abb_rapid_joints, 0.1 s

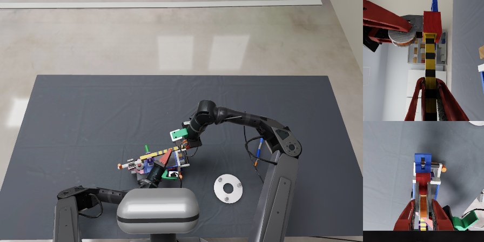R joints 49 154 -78 14 -79 -28, 437 -83 265, -7 26 -96, -97 -26 0, 25. L joints 3 155 -46 131 73 11, 412 -5 225, 87 -50 0, -1 -3 -100, 12. Camera 65 -30 1208, 45 -3 -89, -3 -100 2
T_ROB_R: MoveAbsJ [48.6,154.0,-78.0,14.2,-79.3,-28.4], vmax, fine, tool0;
T_ROB_R: g_MoveTo 24.9;
T_ROB_L: MoveAbsJ [3.5,155.3,-46.2,131.1,73.0,11.0], vmax, fine, tool0;
T_ROB_L: g_MoveTo 12.0;

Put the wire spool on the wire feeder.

T_ROB_R: MoveAbsJ [48.6,153.6,-78.2,14.6,-79.4,-29.2], vmax, fine, tool0;
T_ROB_R: g_MoveTo 0.0;
T_ROB_L: MoveAbsJ [3.3,155.8,-46.1,130.7,73.7,11.7], vmax, fine, tool0;
T_ROB_L: g_MoveTo 0.0;
